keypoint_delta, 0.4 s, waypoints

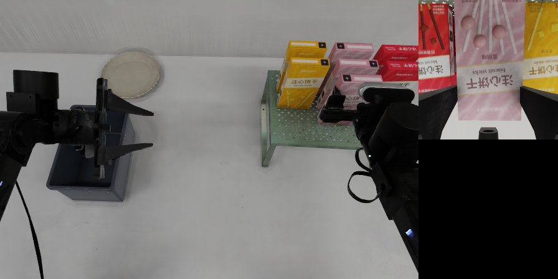R 302 506 391, 5 26 96, -100 -1 6, 76. L -113 453 270, 97 22 9, -1 41 -91, 50. Camera 784, -1 88 48, 100 1 0

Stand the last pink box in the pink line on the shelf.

R503502499495499500509499501 L500500500500502496500498504
